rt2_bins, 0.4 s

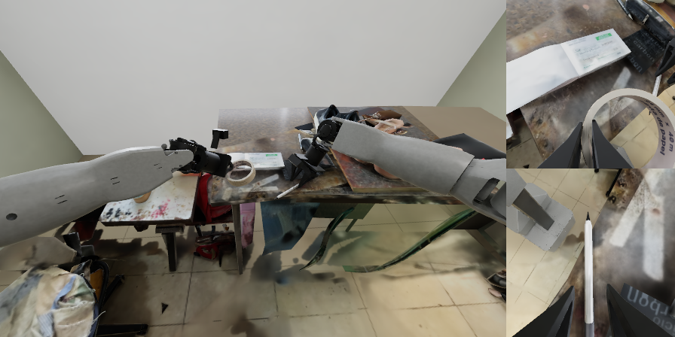R 625 -115 32, -27 42 -87, 84 55 0, 35. L 620 125 110, 53 -46 -71, -48 -86 20, 11. Base. Head 0 45. Camera 157 59 562, 71 -2 -70, -1 -100 2

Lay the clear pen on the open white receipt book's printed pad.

0 128 129 123 128 128 130 155 128 128 128 128 128 128 255 128 128 128 128 128
